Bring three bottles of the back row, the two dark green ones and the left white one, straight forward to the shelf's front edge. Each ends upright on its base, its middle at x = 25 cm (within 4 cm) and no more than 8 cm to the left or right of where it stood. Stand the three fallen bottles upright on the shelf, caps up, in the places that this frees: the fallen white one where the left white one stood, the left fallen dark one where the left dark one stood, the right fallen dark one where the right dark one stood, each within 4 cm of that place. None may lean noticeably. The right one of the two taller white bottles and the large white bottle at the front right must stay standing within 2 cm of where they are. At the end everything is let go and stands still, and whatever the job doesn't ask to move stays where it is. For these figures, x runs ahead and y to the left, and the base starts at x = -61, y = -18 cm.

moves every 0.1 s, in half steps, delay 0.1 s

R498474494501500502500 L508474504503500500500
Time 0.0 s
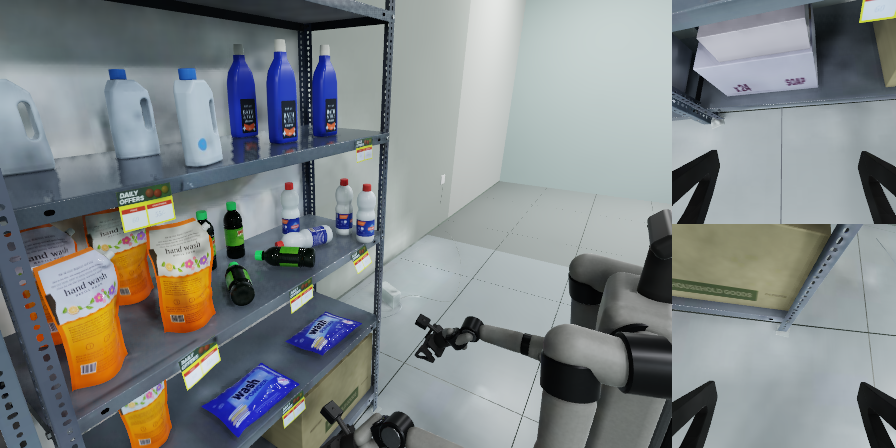C520 R579727545451569552555478581089e665669469 L491721430432566530557523579089e594668372

R495448486501498504500 L521450512504502502500
R492412479503496510500 L533420518508504504500
R496400474503496510500 L539408516508504504500
R498400470501496509500 L543404516510504503500
R500400473501498509500 L540404515508504504500
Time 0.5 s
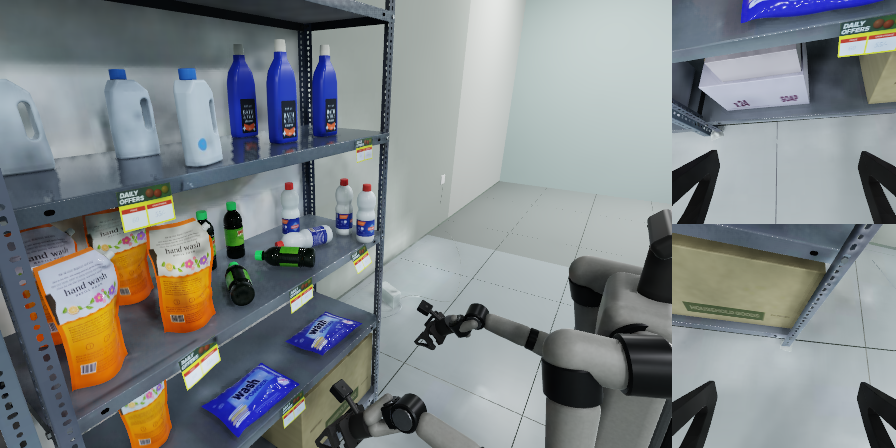C520 R576708541445565552554480582089e670670468 L497703433430562536558520579089e597670368

R499396474501496509500e506506488 L538402515508504504500e518508502
R497396472501496509500 L535402512507504503500e515508507
R495396469501496512500 L533400511510504503500
R491394467499496513500 L532396514511504505500
R491392470501496512500 L527396510510504503500
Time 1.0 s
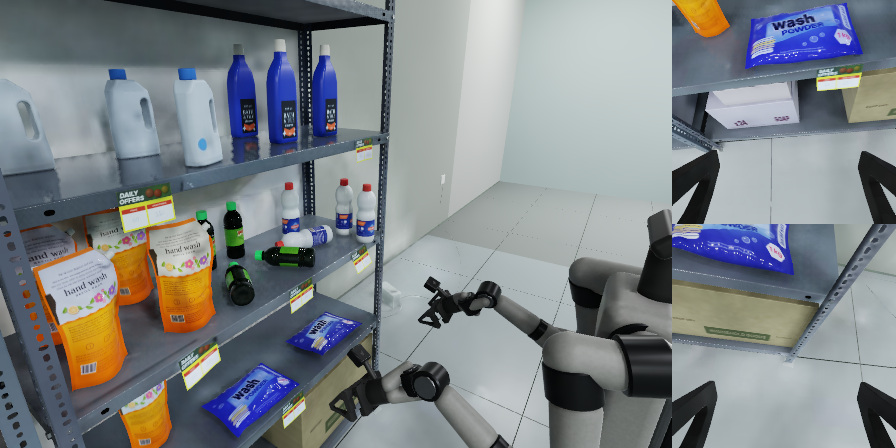C520 R576681535440560552554482582089e671670468 L505677436428556542560518578089e599671368

R489388471502496513500 L525394514510506503500
R486382471502496513500 L519386513511504505500
R489386471502496513500 L522386514511504505500
R487384472502496513500 L520386515511506505500
R491384474504498512500 L510384507504506505500
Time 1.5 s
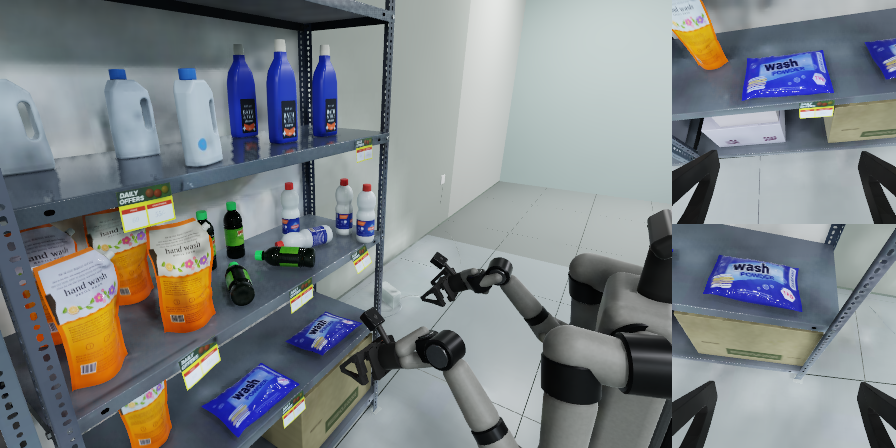C520 R574655527433554550552487584089e666667471 L511652439429550549562512578089e593667369

R498426487 L506422505
R500462500 L508462504502500503500
R500446490500498503500 L510448510503504500500
R499458486e513444488 L510456507
R497466492 L508458501502500503500
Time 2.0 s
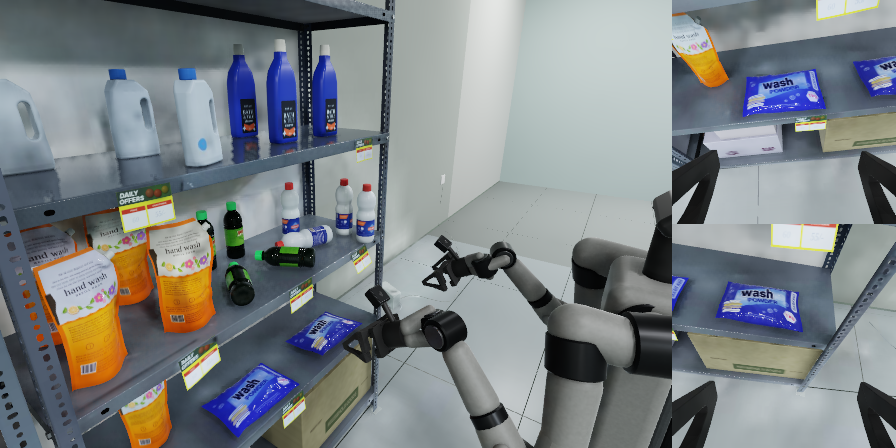C520 R573641524430550551552487584089e669655475 L512637440429547552564511576089e590654365

R497440485501496504500 L510442510503502500500
R499454486 L511454509502502499500
R500466493 L510458503504498505500
R497438492502498506500 L513444518504504502500
R501452487e516442488 L515454511503504500500
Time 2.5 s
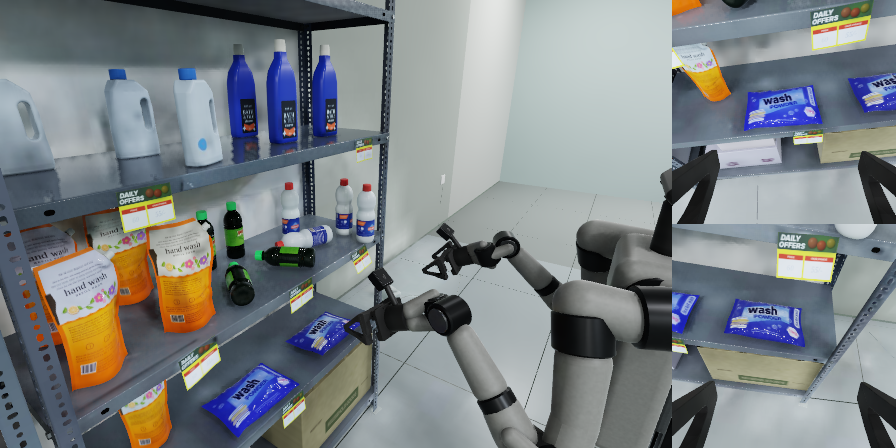C520 R572631523427547550551489585089e672643475 L514628442429545554564510576089e591643363

R500464493 L513456505504500505500
R499436488502498506500 L514446517504502502500
R499452488e516440488 L515452511
R500466493 L511456502502498503500
R497438492500496507500 L514440519506500505500
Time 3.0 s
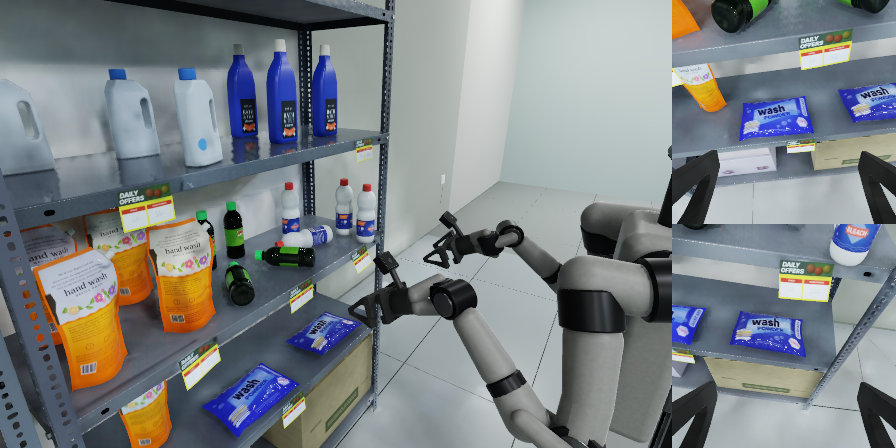C520 R572620522425543550551490585089e675631474 L516618444428541556565509575089e593631361

R497450492499496506500 L517452517
R492416499503496510500 L513418528509504506500
R473402510504494519500 L496412550514506509500
R454394528507490527500 L480406571522510514500
R443426544507490527500 L459432566523508515500e482492557
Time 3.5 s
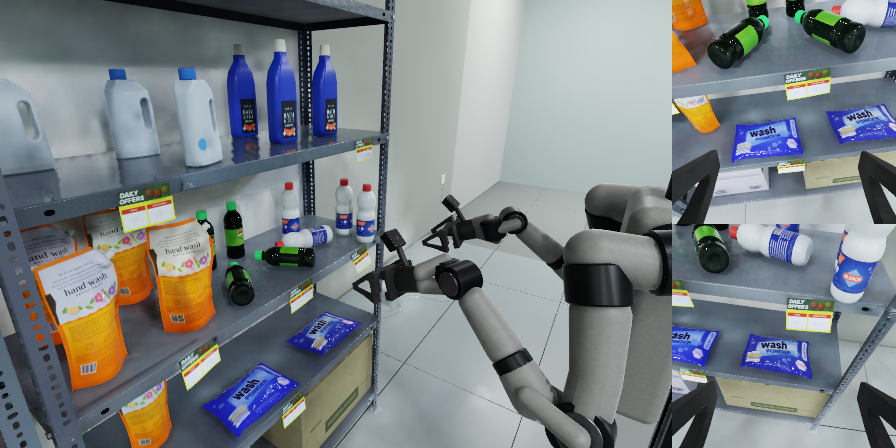C520 R568604522419535547548493587089e676620475 L517604452428533562567507574089e594622363

R443464541505492524500e461498501 L460464561521508512500e497502554
R447482536505492521500e459506490 L464484556517508507500
R460486519502492516500 L474486539512506506500
R466490517501494512500 L478484531510506507500e501502532
R467490519501496512500 L479494532511506505500e506504535
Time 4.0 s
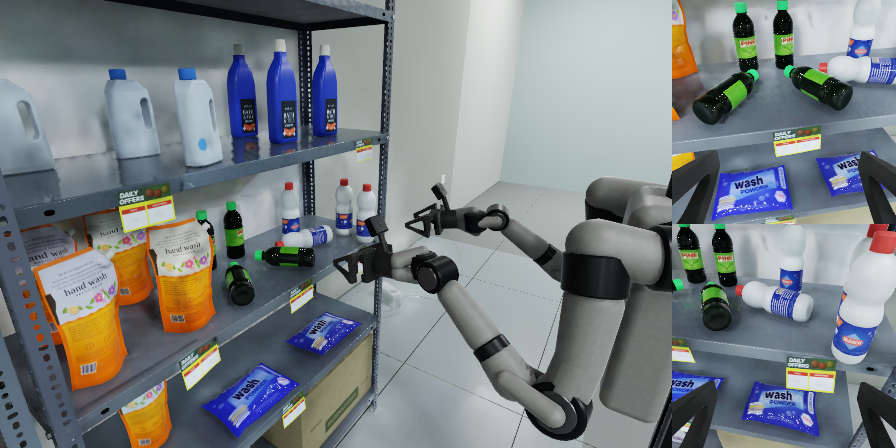C520 R557597532412518544544497590089e669618477 L507597464430516569571503571089e591620372

R468498518501496509500 L478502528508504501500
R474498511501496509500 L482498523507504503500
R479494508501496509500e480504492 L487490519505504504500
R481496504502496506500e480504490 L490494517504502502500e504502522
R484496504501496504500 L491492514505502504500e506502525
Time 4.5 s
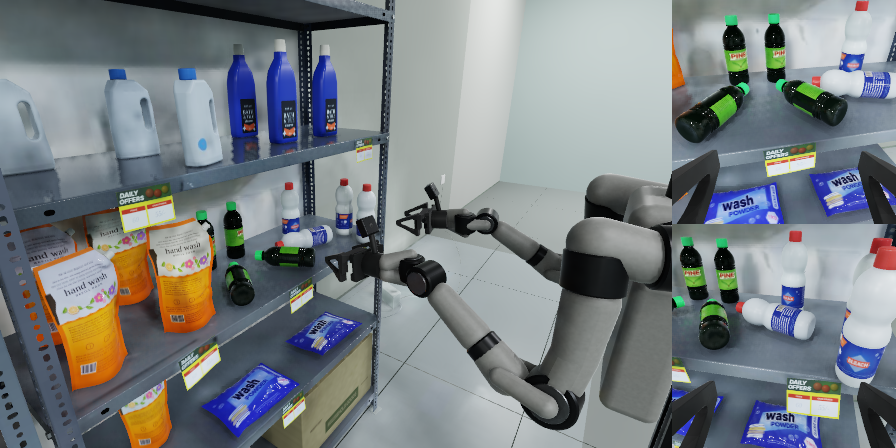C520 R551598536410511542542499591089e665618477 L503598469432511572573501569089e591620377

R485496506501498504500 L491494514507502503500
R485492506500498507500 L489498513
R485494503500496507500 L491498514503502500500
R490496500 L495490511
R493496497 L499490506
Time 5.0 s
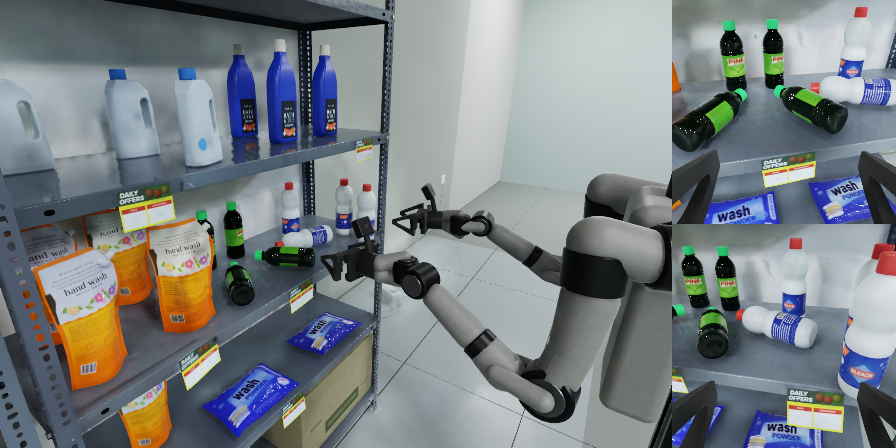C520 R548598539409508541541500591089e663618477 L500598472432508573574500568089e591620380

R495492496 L501494502
R497494495 L502494503
R497494495 L502494503
R497494495 L501494504
R498496497 L502494503
R498496497 L501496502
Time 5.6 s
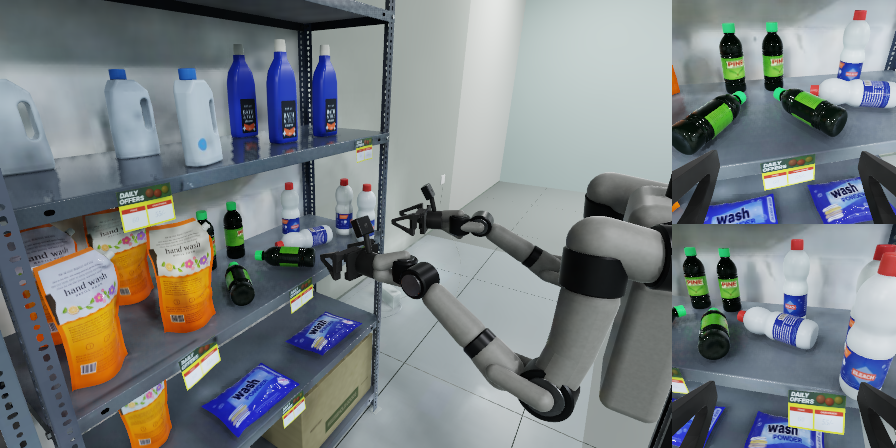C520 R548598538409507541541500591089e663617477 L500598472433507573574500568089e591620380

R498496497 L501496502
L501496502
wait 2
B505502499
B509504498
B514506498
B516508498
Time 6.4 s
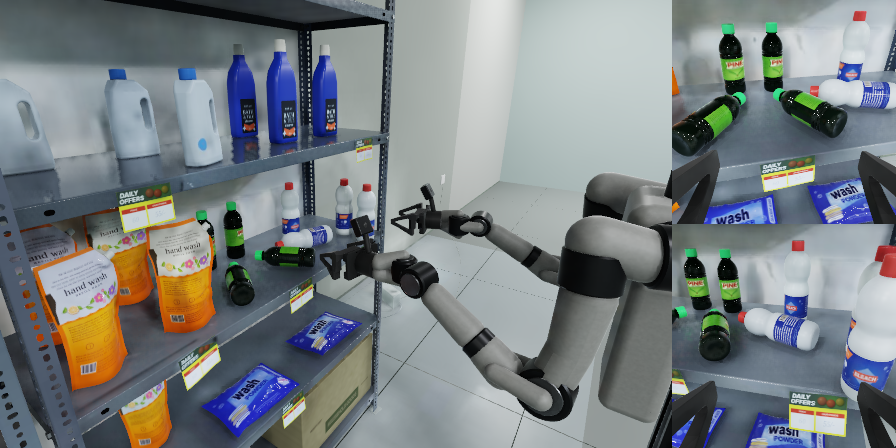C520 R547597539409507541541500591089e662618477 L499598473433507574574500567089e590620381

B517509498
B517509498
B517509498
B518509499
B518509499
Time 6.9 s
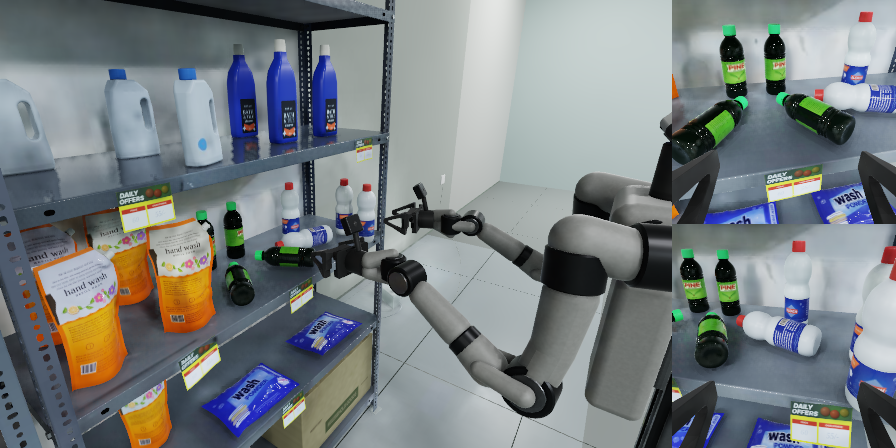C520 R541597540409507541541500591089e656618478 L494598475433507574574500567089e584620382

B518509498
B517509498
B517509498
B517509498
B517510498
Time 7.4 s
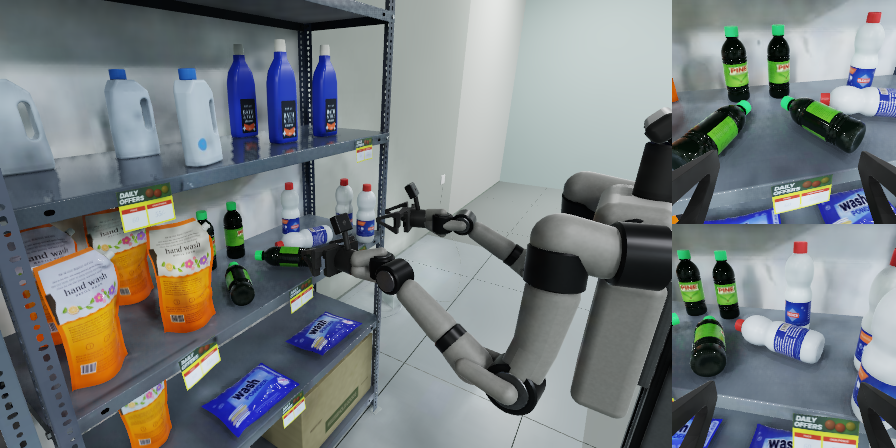C520 R536597542409507541541500591089e650618479 L488598476433507574574500567089e578620384

B517510498
B517510498
B518509498
B518509498
B518509498
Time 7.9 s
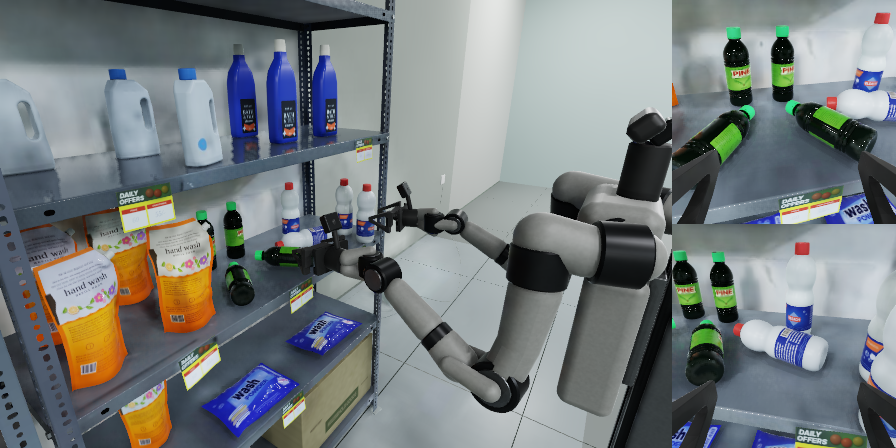C520 R530597543409507542542500591089e644618480 L482598478434507575575500566089e571620385

B517509498
B517509498
B517509498
B517509498
B517509498
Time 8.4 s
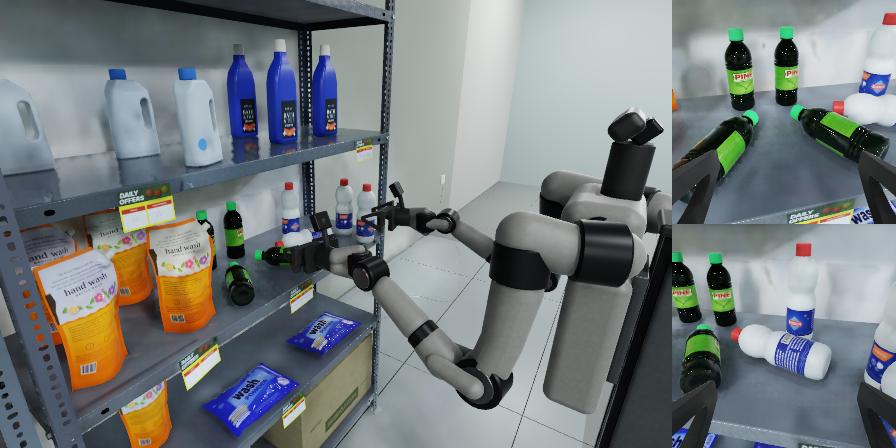C520 R524597545410507542542500591089e638618482 L476598480434507575575500566089e565620387

B517509498
B517509498
B517509498
B518509498
B518509498
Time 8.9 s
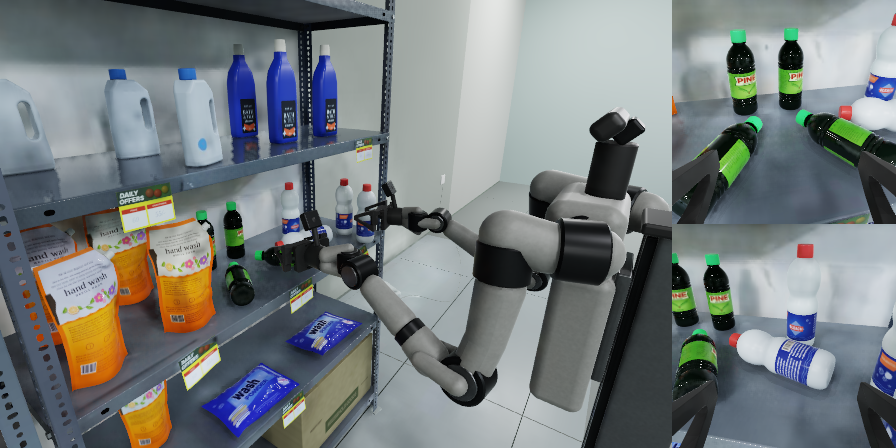C520 R519597547410507543543500590089e633618483 L470598482435507575575500566089e559620388

B518509499
B517509498
B517509498
B517509498
B517509498
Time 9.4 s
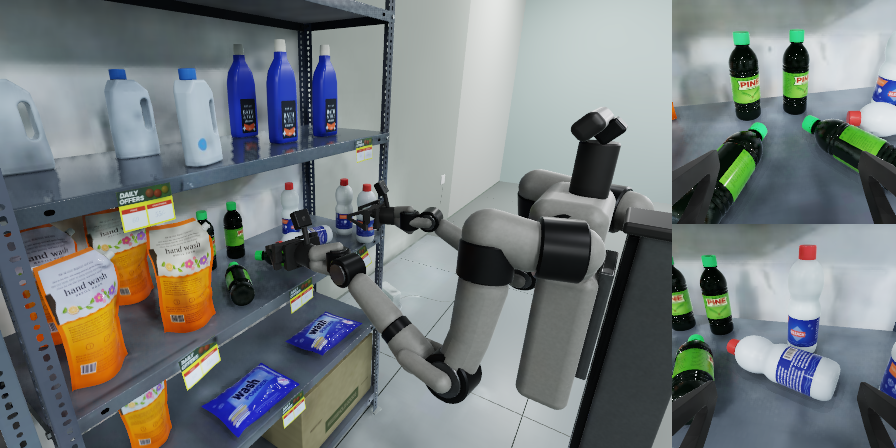C520 R513597549410507543543500590089e627618484 L464598484435507576576500565089e552620390

B517509498
B517509498
B517509498
B517509498
B518510498
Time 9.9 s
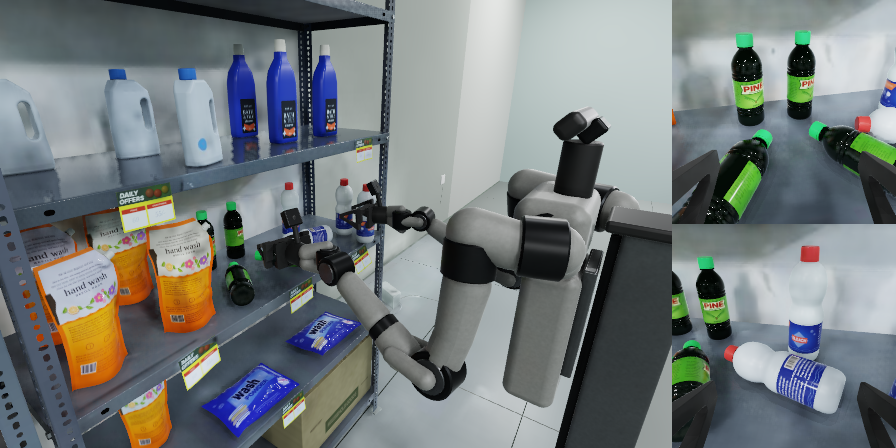C520 R508597551410507544544500590089e621618485 L458598487435507576576500565089e546620392

B518510498
B518510498
B517509498
B517509498
B517509498
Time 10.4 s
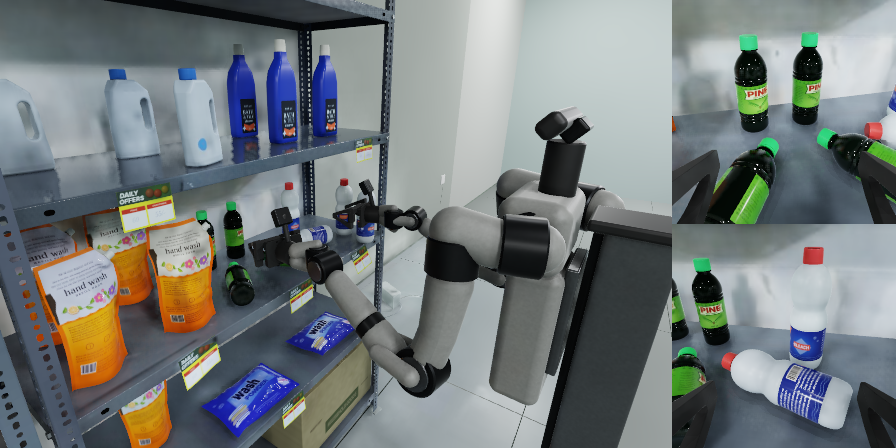C520 R502597553410507544544500590089e615618487 L452598489436507576576500564089e540620393

B517509499
B517509499
B517509498
B517509498
B518509498
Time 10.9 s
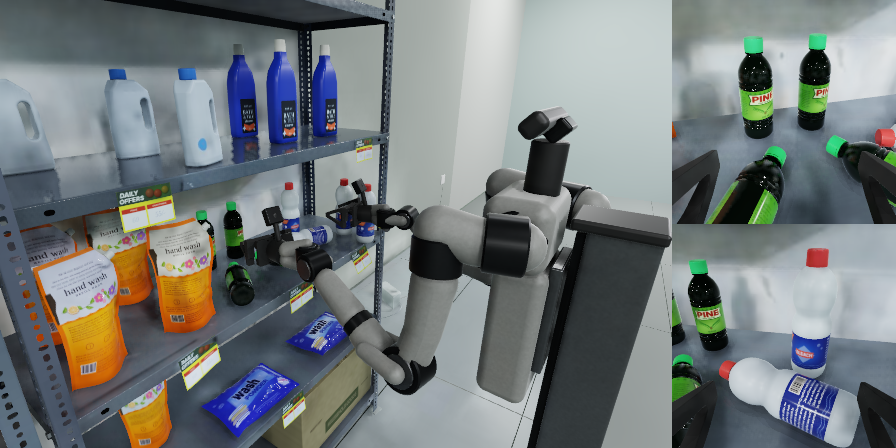C520 R497597554411507544544500590089e609618488 L447598491436507576577500564089e533620395

B518509498
B518509498
B517509498
B517509498
B517509498
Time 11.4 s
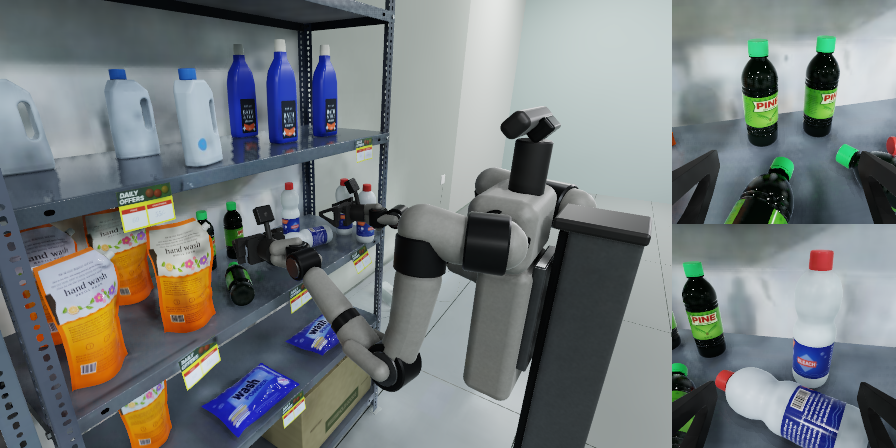C520 R491597556411507545545500589089e603618489 L441598493436507577577500564089e527620397

B517509498
B517509498
B517510498
B517510498
B518510498
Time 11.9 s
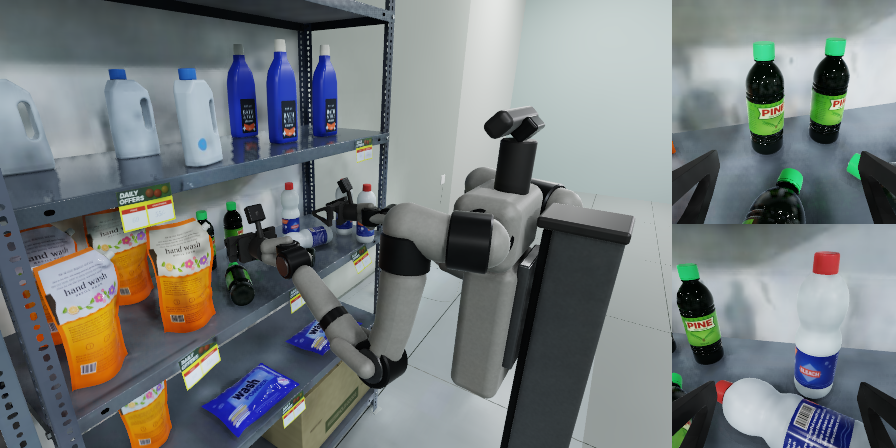C520 R486597558411507545545500589089e597618491 L435598495437507577577500563089e521620398

B518509498
B518509498
B517509498
B517509498
B517509498
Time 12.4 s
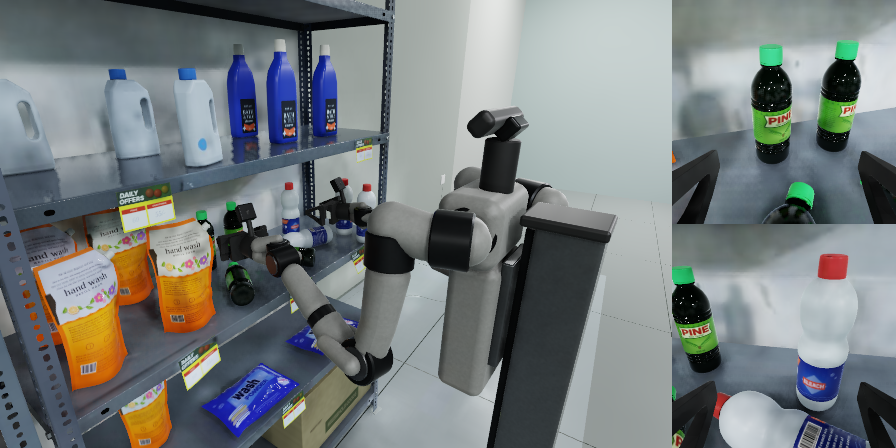C520 R480597560411507546546500589089e591618492 L429598497437507577578500563089e514620400

B517509498
B517509498
B517509498
B517509498
B518509498
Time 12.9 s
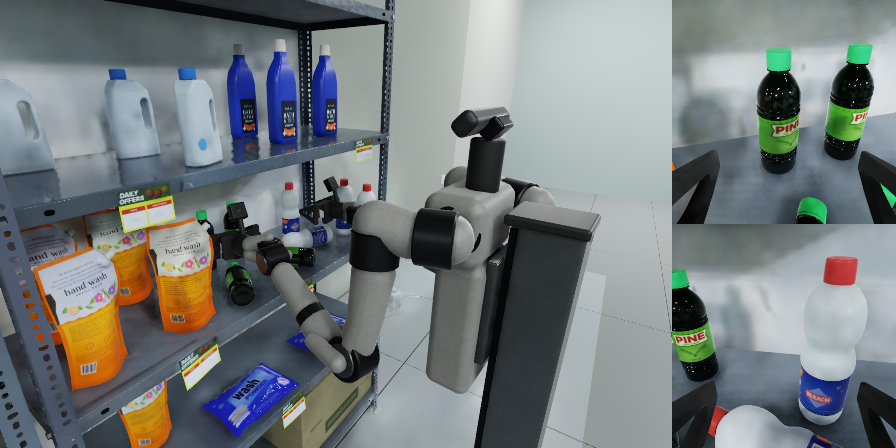C520 R475597562412507546546500589089e586618494 L423598499438507578578500563089e508620402

B518509498
B518509498
B517510498
B517510498
B517510498
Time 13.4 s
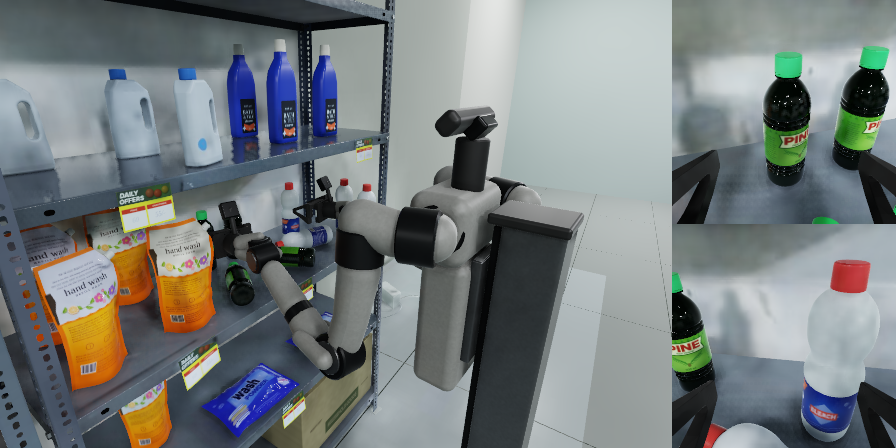C520 R469597564412507547547500588089e580618495 L418598502438507578578500562089e502620404

B517509498
B517509499
B517509499
B513507499
B509505499
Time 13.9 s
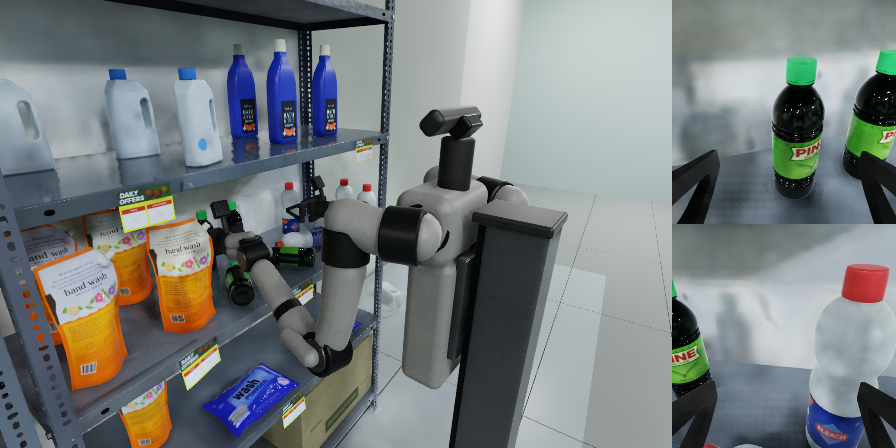C520 R464597566412507547547500588089e574618496 L412598504438507578579500562089e496620405

B505503499
hold
hold
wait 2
R512504505500502500500 L508506519
R522508510 L519514539500502500500
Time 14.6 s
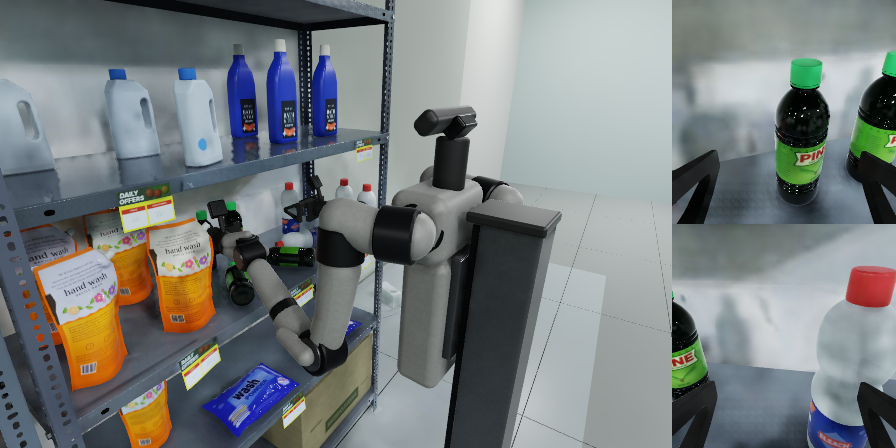C520 R462597567412507547547500588089e573618497 L410598505438507578579500562089e494620407

R530512514501504502500 L529520556
R536522514504504502500 L528516558501502502500
R530522511 L524510550
R526520515500502500500 L522510552501504502500
R523516518501504502500 L520512559e516494544
